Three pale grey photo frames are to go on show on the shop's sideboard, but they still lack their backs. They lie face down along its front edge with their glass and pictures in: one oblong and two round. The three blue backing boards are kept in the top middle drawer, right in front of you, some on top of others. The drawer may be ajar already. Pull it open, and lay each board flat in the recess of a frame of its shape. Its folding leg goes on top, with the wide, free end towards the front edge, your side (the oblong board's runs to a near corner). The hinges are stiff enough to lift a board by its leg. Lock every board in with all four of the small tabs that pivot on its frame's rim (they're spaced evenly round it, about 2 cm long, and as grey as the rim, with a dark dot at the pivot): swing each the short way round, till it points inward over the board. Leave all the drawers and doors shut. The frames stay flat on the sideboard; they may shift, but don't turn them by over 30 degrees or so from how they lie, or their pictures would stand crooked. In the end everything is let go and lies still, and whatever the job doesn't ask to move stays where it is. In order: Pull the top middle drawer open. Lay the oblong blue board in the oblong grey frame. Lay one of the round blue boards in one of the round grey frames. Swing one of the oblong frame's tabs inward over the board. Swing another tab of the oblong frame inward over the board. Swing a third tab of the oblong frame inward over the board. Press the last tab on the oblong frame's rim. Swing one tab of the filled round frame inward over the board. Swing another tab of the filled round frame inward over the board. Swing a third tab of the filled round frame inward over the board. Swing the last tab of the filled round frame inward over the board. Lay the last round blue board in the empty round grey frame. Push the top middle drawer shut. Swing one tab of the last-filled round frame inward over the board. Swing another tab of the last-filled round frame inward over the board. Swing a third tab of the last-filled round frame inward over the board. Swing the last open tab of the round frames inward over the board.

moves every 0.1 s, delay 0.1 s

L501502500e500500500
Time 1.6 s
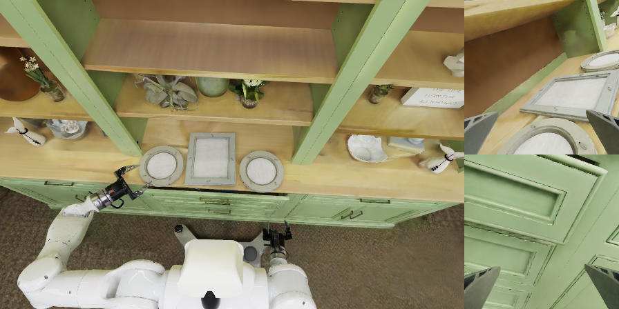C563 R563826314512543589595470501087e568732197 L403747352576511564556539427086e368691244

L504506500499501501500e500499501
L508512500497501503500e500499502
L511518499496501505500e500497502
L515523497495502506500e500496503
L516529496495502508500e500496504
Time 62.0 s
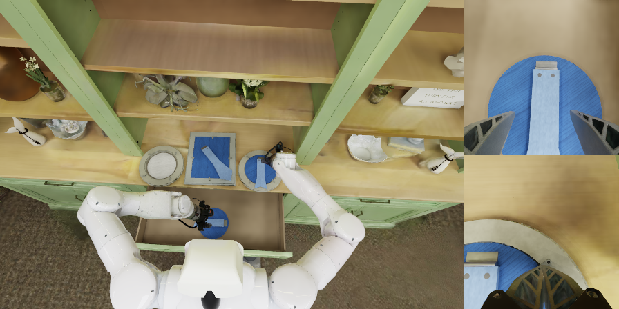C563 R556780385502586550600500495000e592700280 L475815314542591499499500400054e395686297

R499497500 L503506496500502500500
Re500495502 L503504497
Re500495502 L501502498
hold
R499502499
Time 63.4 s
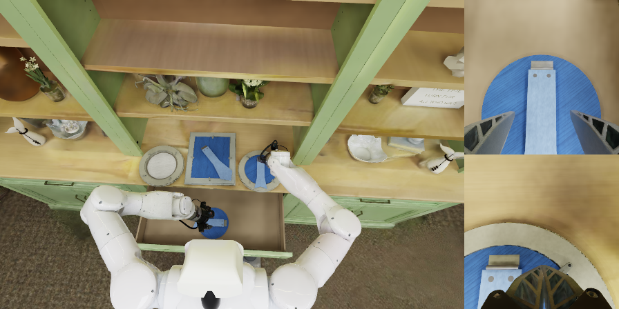C563 R546779387502587550600500495000e588700285 L476816313542591499498500400054e396687298

R476499508
R472501510
R463502510
R476501507
R477504507
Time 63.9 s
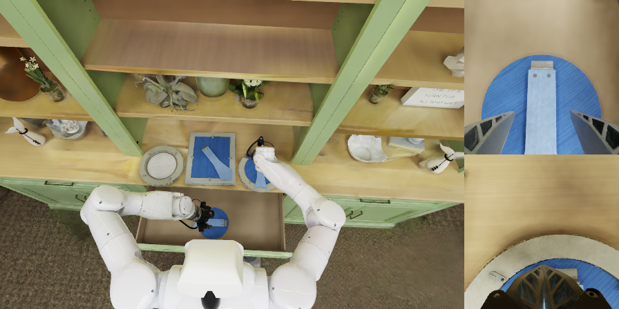C563 R532779391502586550600501496000e578702292 L476816313542591499498500400054e397687298

R473506510
R478504506e479509508
R492505504e489508502
R498509502
R492507499
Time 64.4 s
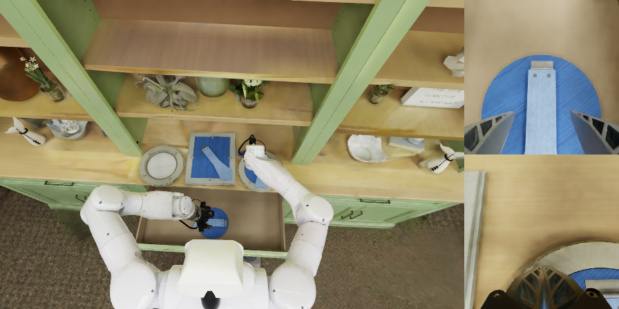C563 R524781394502586550600500495000e572705295 L476816313542591499498500400054e397687298

R489503496
R490503491
R490503488
R495503486
R500503486
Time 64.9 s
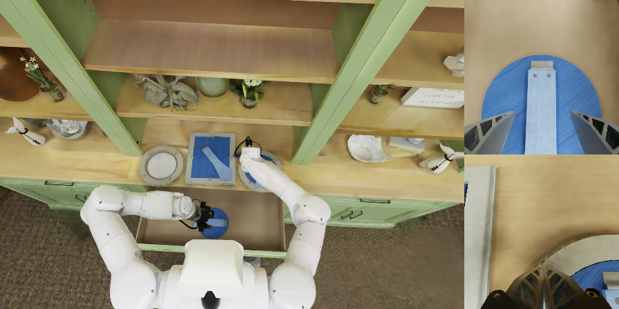C563 R520781391502586551600500495000e571706295 L476816313542591499498500400054e397687298

R505503487
R508503489
R512503493
R514502496
R511497497
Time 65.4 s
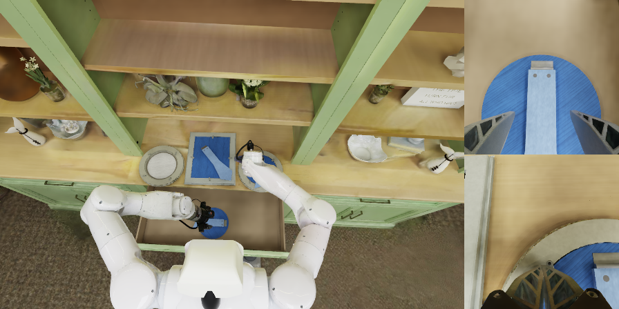C563 R524781387502586551600500495000e575706292 L476816313542591499498500400054e397687298

R505490498
R499490486501502500500
R497492473503504500500
R494497462503504500500e512513485
R495499474e506511490
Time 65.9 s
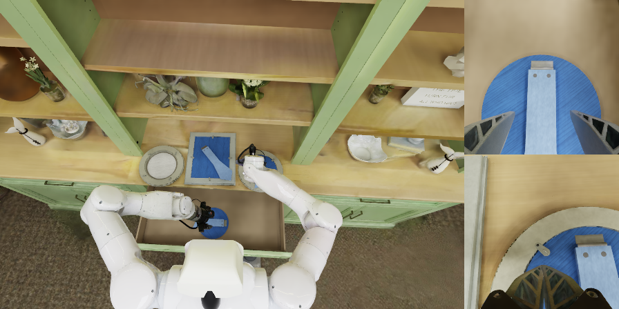C563 R524778378506585553599500490000e580707289 L476816313542591499498500400054e397687298

R494501475501503500500
R497501470503506499500
R493504462503504500500
R495505474
R497506475502504499500
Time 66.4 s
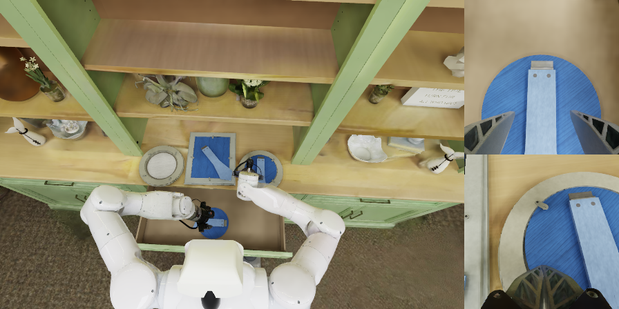C563 R521779364508583555599500484000e582711284 L476816313542591499498500400054e397687298

R498506471504507499500
R494508474502503500500e500501499
R497509486e502495502
R503507496
R505505494
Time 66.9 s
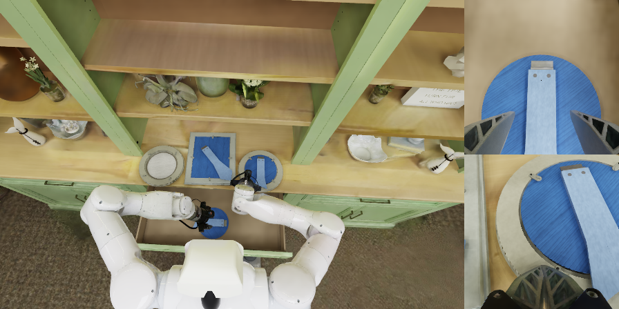C563 R520781356513580558598500478000e583712283 L476816313542591499498500400054e397687298

R508502491
R511502492
R512502495e510489498
R512501499e509488499
R514501502
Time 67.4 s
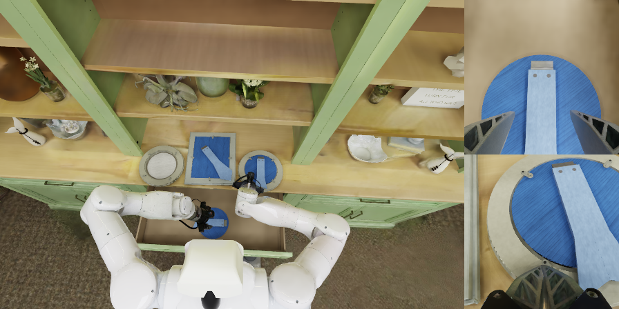C563 R524781354512580558598501478000e587710281 L476816313542591499498500400054e397687298

R511501505
R509501508
R506501511
R504501512
R501495509e498491507
